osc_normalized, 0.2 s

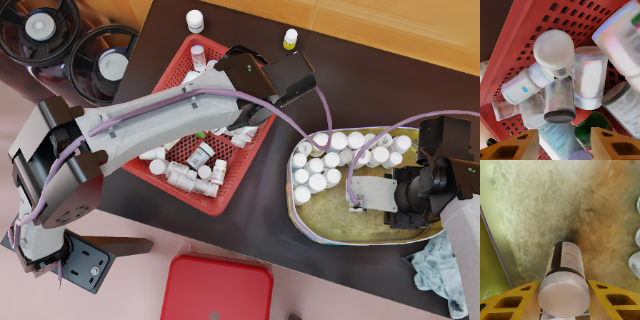R 350 -213 71, 2 0 -100, 93 38 2, 31. L 406 143 87, 34 38 -86, -61 -60 -51, 36. Camera 164 8 768, 19 8 -98, 44 -90 1

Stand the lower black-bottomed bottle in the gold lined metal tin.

[0.000, 0.000, 0.000, -0.005, -0.001, 0.000, 0.48, 0.004, -0.004, 0.004, 0.001, -0.005, -0.003, 0.24]
